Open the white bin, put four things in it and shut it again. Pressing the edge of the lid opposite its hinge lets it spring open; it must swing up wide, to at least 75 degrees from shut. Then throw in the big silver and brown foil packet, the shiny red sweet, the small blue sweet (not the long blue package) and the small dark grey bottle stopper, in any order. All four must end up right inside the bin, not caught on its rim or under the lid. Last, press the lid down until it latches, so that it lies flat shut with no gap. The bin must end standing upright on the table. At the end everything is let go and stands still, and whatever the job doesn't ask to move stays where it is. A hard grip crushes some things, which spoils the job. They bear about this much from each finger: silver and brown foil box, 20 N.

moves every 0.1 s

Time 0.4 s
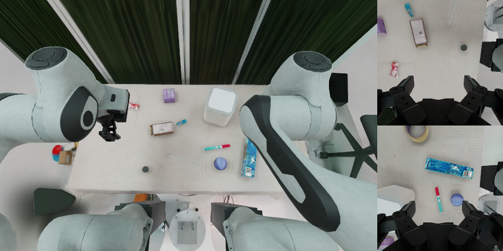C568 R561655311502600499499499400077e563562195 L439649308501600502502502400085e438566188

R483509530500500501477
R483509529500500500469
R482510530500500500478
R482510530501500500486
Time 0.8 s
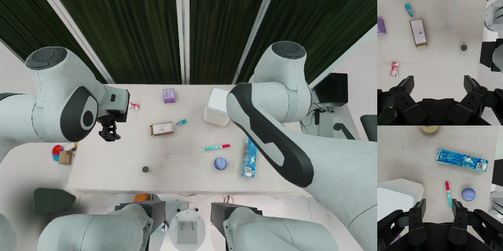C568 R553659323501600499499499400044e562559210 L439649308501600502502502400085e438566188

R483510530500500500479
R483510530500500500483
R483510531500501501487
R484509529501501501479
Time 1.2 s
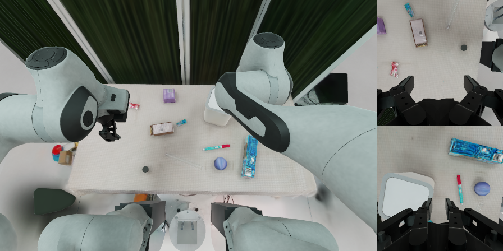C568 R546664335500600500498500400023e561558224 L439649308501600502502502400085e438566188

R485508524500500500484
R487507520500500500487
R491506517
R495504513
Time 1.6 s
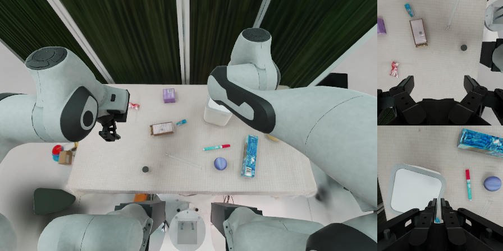C568 R542667342500600500498500400008e560559233 L439649308501600502502502400085e438566188

R495503510500500500491
R494502509500500500491
R495503508500500499494
R496503508
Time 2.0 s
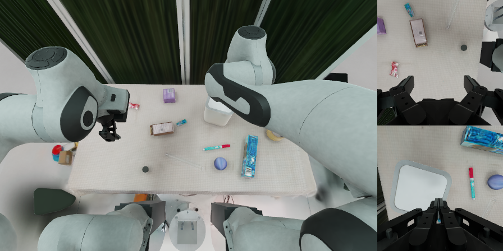C568 R540668346500600500498500400001e560559237 L439649308501600502502502400085e438566188

R496503507
R496502507
R497503507
R498501505
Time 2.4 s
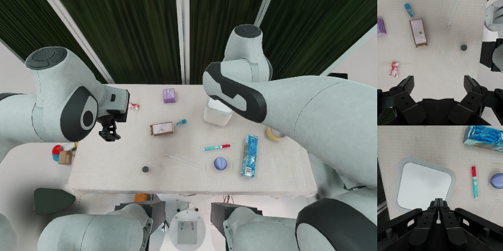C568 R538669348500600500498500400001e560560239 L439649308501600502502502400085e438566188

R499501502
hold
hold
R500512500
R500521499
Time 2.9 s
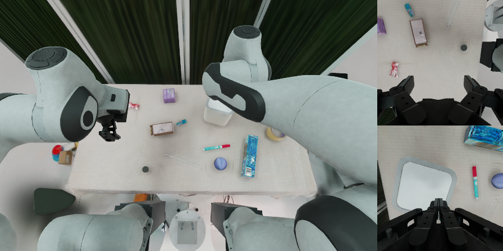C568 R538671348501600499498499400001e560560241 L439649308501600502502502400085e438566188

R500520499
R500514500
R500510500
R500513500
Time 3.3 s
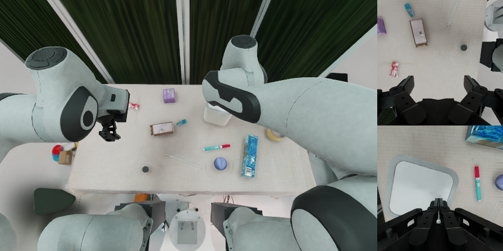C568 R538677347501600499498499400001e559561243 L439649308501600502502502400085e438566188

R499513501
R499508501
R500506500
R500507500
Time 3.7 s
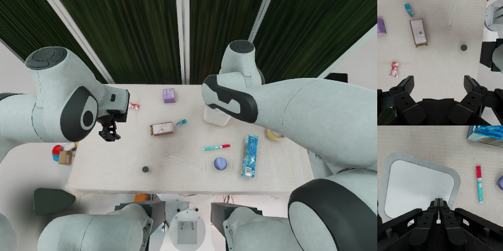C568 R538681347501600499498500400001e559561245 L439649308501600502502502400085e438566188

R500508501
R500509501
R500507501
R500506501
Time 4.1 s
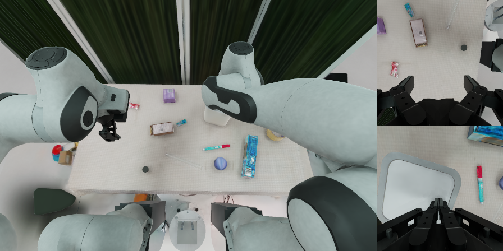C568 R538682347501600500498500400001e559562246 L439649308501600502502502400085e438566188

R500506501
R500506501
R500506501
R500506501
R500506501
R500506501
R500506501
R500506501
R500506501
R500506501
R500506501
R500506501
R499494498 L501510504500499496500
R498482495 L503520507501498492500
R496473484 L503529511501498489500
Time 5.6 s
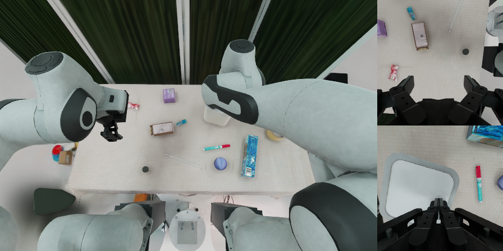C568 R538678346501600500498500400001e559561242 L440654309509600502504502400085e437565191

R493472474 L504529512501498489500
R493478472 L505526512501498489500
R504484475 L505529513501498488500
R515486478 L505532513501497487500
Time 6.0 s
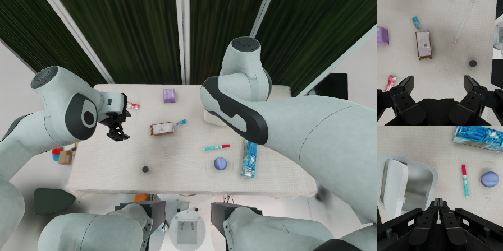C568 R537668336501600500498500400001e560558229 L442666314526597504508502400085e433561200

R518489481 L504528512501497489500
R522492484500499501515 L504525511501498489500
R527495486500499501515 L505524511501498489500
R534497485500500501512 L503529512501498488500
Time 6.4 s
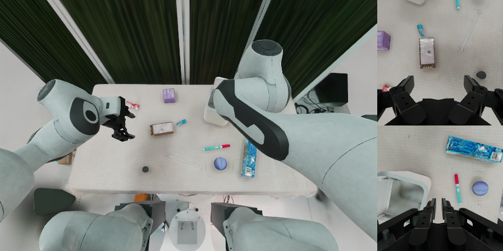C568 R548665329500600500498500400014e562558219 L443678318541591507512502401085e430559213

R533496484 L504530514501498489500
R530495484 L505527514502497488500
R531495485 L504527514502497489500
R519497491 L502516508501499493500
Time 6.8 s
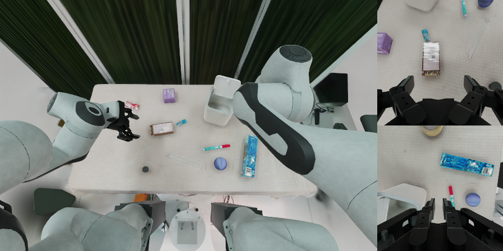C568 R561663324500600500498500400016e563558211 L445689322554584510516502401085e431558230

R518497491500500500520 L503515508500499493500
R524496488500500500520 L504516510501498490500
R535495484500500500517 L503527511501497489500
R521497489500499500509 L502518508501498494500
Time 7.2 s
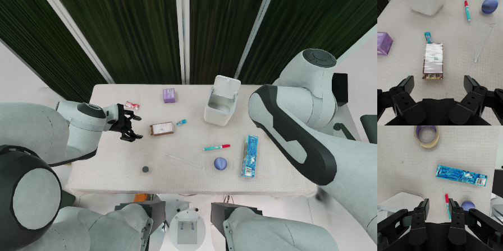C568 R572662319500600500498500400035e563559206 L446697325564576512519500402085e434561244

R516498491 L505511508501499495500
R523497489 L506511506501499494500
R536494484 L507521507501499494500
R533494484 L511524508
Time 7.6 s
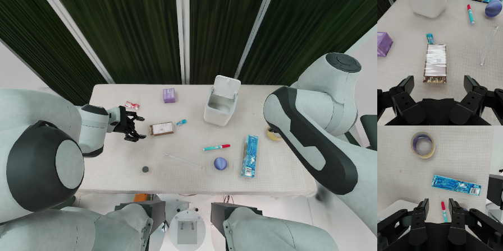C568 R582660314500600500498500400036e564560202 L449703328569571514520500402085e437564254

R523497488 L514518507
R519498491 L512514505
R517498492 L508512505
R513497493 L507511504
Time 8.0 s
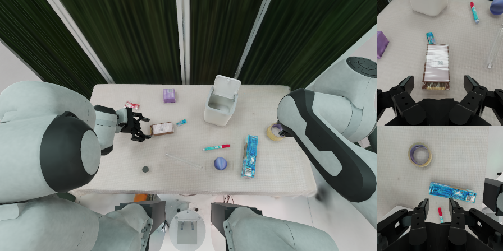C568 R590659311500600500498500400036e564561199 L453709329569571514520500402085e440567261

R510498494500500500524 L507509503
R508499495500500500524 L506508503
R508499496500500500521 L505506503
R507499496500500500512 L504506502
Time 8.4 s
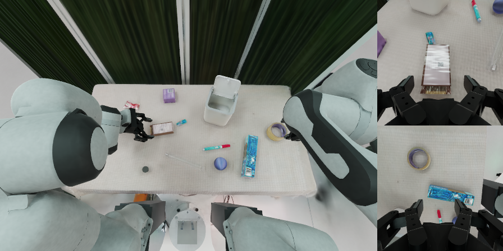C568 R594658309500600500498500400058e564561198 L456712330569571514520500402085e442568263

R507499496 L504506502
R507499496 L505507502
R505499497 L504506502
R503499498 L502503502
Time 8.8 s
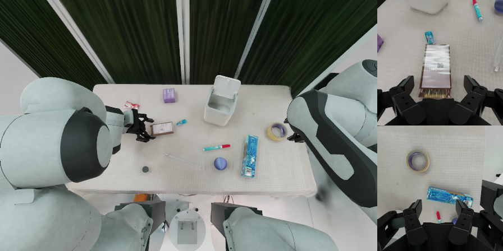C568 R596658308500600500498500400060e564561197 L458714330569571514520500402085e443569265

hold
hold
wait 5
L506505503
L512509506
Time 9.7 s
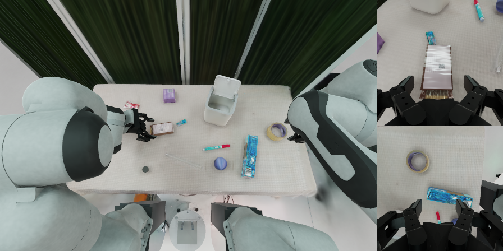C568 R596658308500600500498500400060e564561197 L459714331569571514521500402085e443570266

L515513506
L512512504
L506507502500500500467
L502502501500500500467
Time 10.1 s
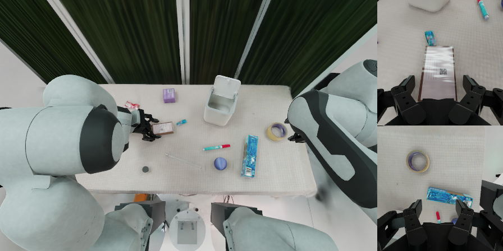C568 R596658308500600500498500400060e564561197 L463719333569571514520499402077e446572270

L501500501500500500470
L501500500500500500480
L501500500500500500489
hold
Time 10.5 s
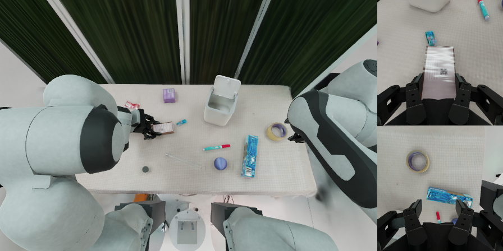C568 R596658308500600500498500400060e564561197 L463718333569571514521500402052e446572269

hold
hold
L500490499
L500479499
L500463499
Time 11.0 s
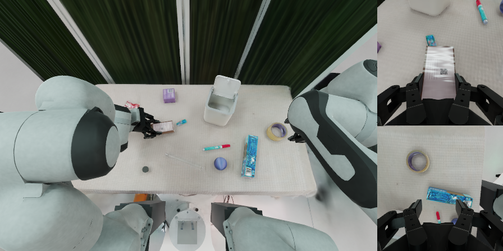C568 R596658308500600500498500400060e564561197 L464713333569571514521500402051e445570265

L499456499
L499464498
L499475498
L499491498
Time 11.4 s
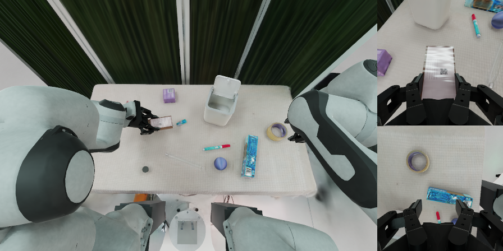C568 R596658308500600500498500400060e564561197 L463700333569571514521500402051e441563254

L499497499
hold
hold
hold
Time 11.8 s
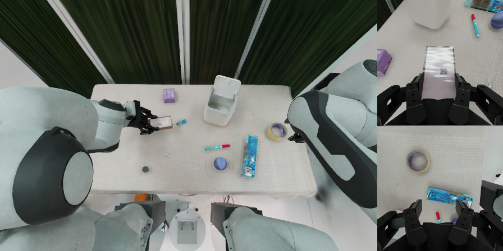C568 R596658308500600500498500400060e564561197 L463700333569571514521499402051e440563252

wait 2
L501491500502504502500
L501483500505507504500
L503473501507509506500
L504470499508512508500
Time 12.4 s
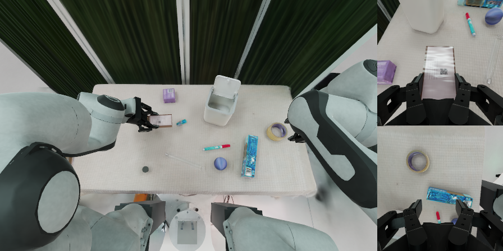C568 R596658308500600500498500400060e564561197 L464692333565575512508509401051e438561245

L511467501509513509500
L517466504509513508500
L519475503509513508500
L517482503509513509500
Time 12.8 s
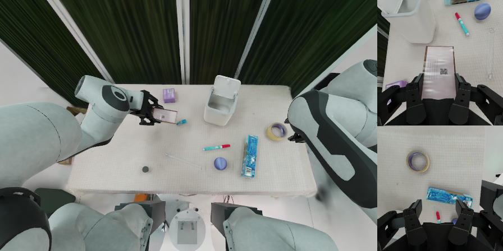C568 R596658308500600500498500400060e564561197 L470680335559580510488521403051e435558234

L515488504509512509500
L514490503509512509500
L514492504509513509500
L517491505509513509500
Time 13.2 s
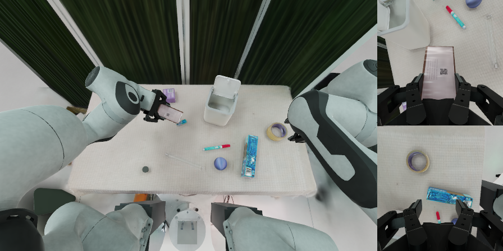C568 R596658308500600500498500400060e564561197 L477675336549586511463532413051e436558231

L524489507509513508500
L527490507509513508500
L529490507509513508500
L528490508509512509500
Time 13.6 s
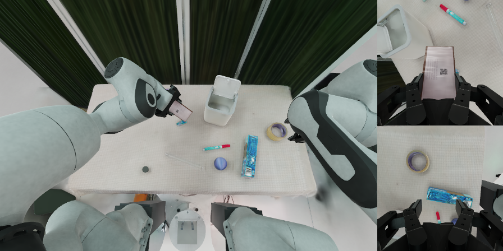C568 R596658308500600500498500400060e564561197 L489670339541590514442538428051e438558230

L528490509509512509500
L528490509509513509500
L528491509509513508500
L528491509509513508500
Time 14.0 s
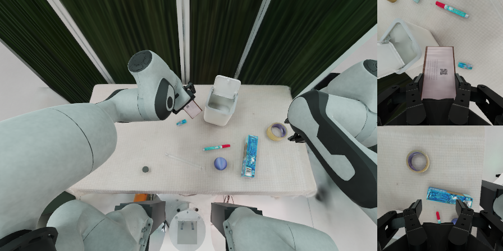C568 R596658308500600500498500400060e564561197 L501665342533592519424538447051e442558232

L529491509510513508500
L529490509510512509500
L529490509509512509500
L529490509509513509500
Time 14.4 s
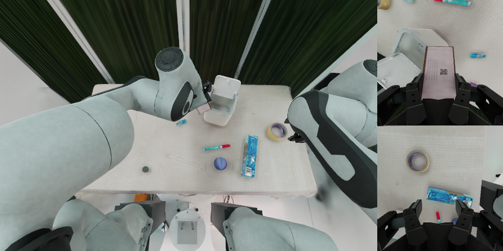C568 R596658308500600500498500400060e564561197 L514660346525593527411533469051e445559235

L529490510509513508500
L529490509509512508500
L529490509509513508500
L529490509509513508500
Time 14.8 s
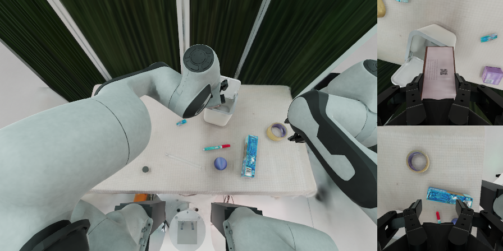C568 R596658308500600500498500400060e564561197 L526656349520591535403524493051e449560238

L529490509509512508500
L530490509510513508500
L527493508510513508500
L522497507509512508500
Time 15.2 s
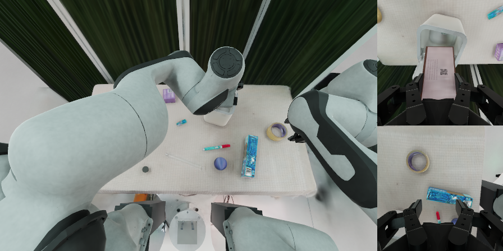C568 R596658308500600500498500400060e564561197 L537652352517588544402511515051e453561242

L513513505509512508500
L508526503509513508500
L503537501505508504500
L501536502502502501500
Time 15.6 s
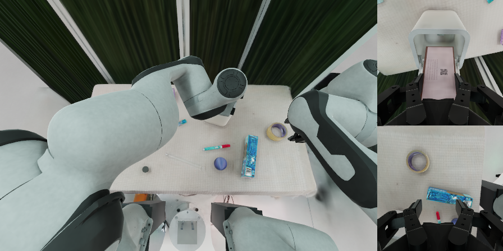C568 R596658308500600500498500400060e564561197 L540663353516585550404500529051e457563247

L500526502
L502525500
L502525500
L501525501
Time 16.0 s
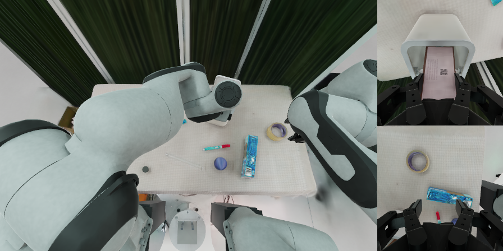C568 R596658308500600500498500400060e564561197 L540672353515585551404499529051e460566252

L501520501
L502508501
L502507500
L502509500
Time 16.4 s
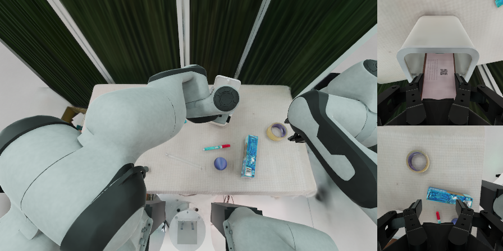C568 R596658308500600500498500400060e564561197 L540678353515585551404500529051e462567254

L501512500
L502510501
L501507501
L502507500
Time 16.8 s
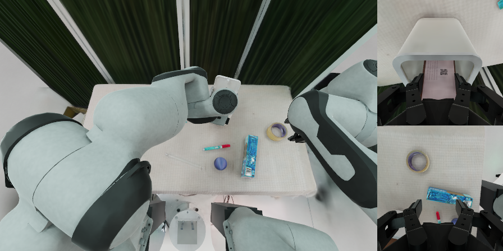C568 R596658308500600500498500400060e564561197 L539682353515585551404500529051e463569256

L502506500
L502505501500500499513
L501505501500500499513
L501504500500501500510
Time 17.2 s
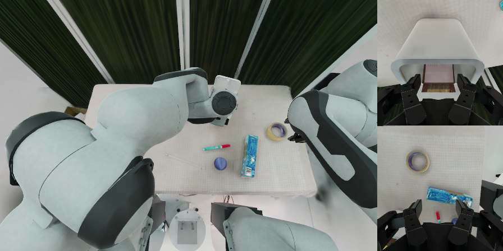C568 R596658308500600500498500400060e564561197 L540684353516585551404500529064e464569257

L501502500
hold
hold
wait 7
L501487500500499499500
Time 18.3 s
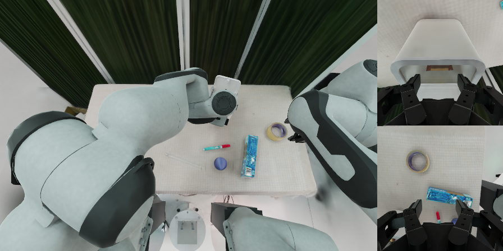C568 R596658308500600500498500400060e564561197 L540684353516585551405500530064e463569257

L500473500
L491465500497492499500
L482469499495485498500
L474488501495486498500
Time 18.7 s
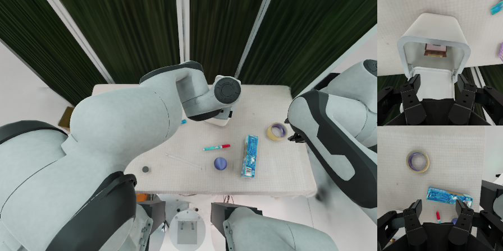C568 R596658308500600500498500400060e564561197 L536671354511586549401504516064e459565251

L468503503496488498500
L463512504495489498500
L479504502498494499500
L481501501498494499500
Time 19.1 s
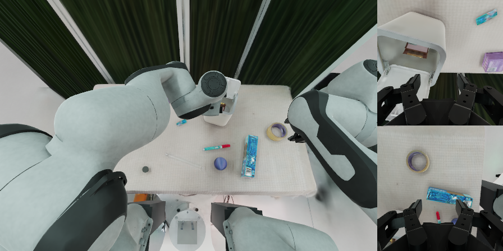C568 R596658308500600500498500400060e564561197 L524674356507589546400507502064e455564250

L474504501497490498500
L462508504496488498500
L477503502498494499500
L482503500498494499500
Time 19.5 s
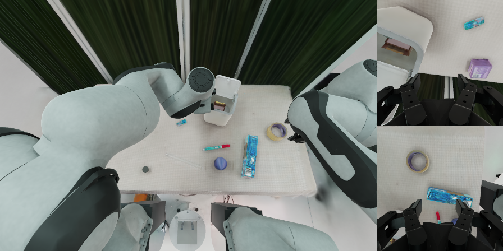C568 R596658308500600500498500400060e564561197 L513676358503590543401509488064e453563250

L475505501497490498500
L462507505496488498500
L477503502498494498500
L482503500498494499500
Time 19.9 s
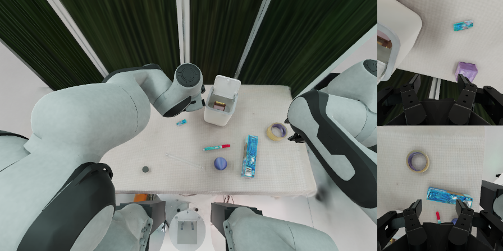C568 R596658308500600500498500400060e564561197 L501679359501592539404511475064e451563250

L475505501496490498500
L462506505496489498500
L478502503498494499500
L482504500498494499500
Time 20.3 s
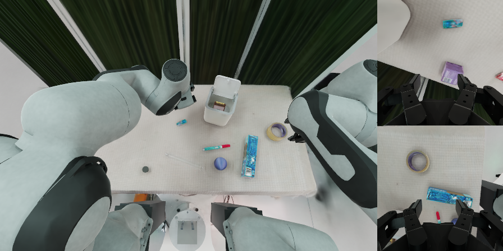C568 R596658308500600500498500400060e564561197 L490681361498594535408512462064e449563250

L477505501497490498500
L462507505496488498500
L477504503498494499500
L483504501497494499500
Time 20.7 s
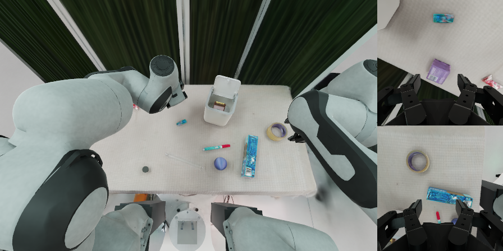C568 R596658308500600500498500400060e564561197 L479683362496595531414512451064e448563251

L476506502496490498500
L462507506496489498500
L478504505498494499500
L484504502498494499500
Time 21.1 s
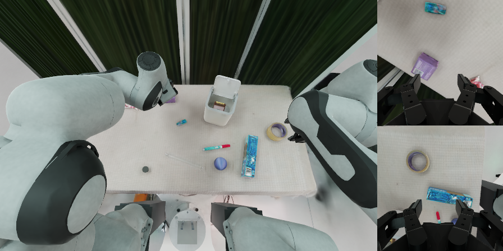C568 R596658308500600500498500400060e564561197 L468686363495597525422512438064e446564253

L477506502496490498500
L462508505496488498500
L477504505498494499500
L485503503498494499500
